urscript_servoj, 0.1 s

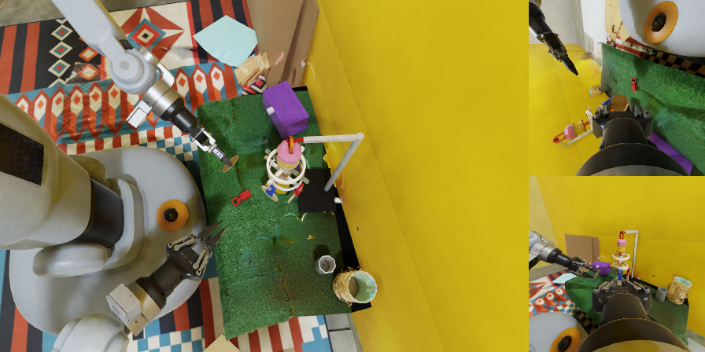R joints -55 2 -36 138 50 13 22, 355 -113 212, 74 58 -34, 62 -78 0, 13. L joints 29 -16 48 -129 51 7 14, 388 66 141, 56 -62 -54, -12 59 -80, 56. Camera 422 -247 848, 7 34 -94, 98 -19 0
servoj([-0.9565, 0.0408, -0.6227, 2.4014, 0.8714, 0.2309, 0.3871]) # right
rq_move(223) # right
servoj([0.4980, -0.2869, 0.8369, -2.2461, 0.8830, 0.1306, 0.2499]) # left
rq_move(115) # left

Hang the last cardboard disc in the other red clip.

servoj([0.6097, -0.3936, 0.8239, -2.1905, 1.0074, 0.2232, 0.0621]) # left
rq_move(142) # left
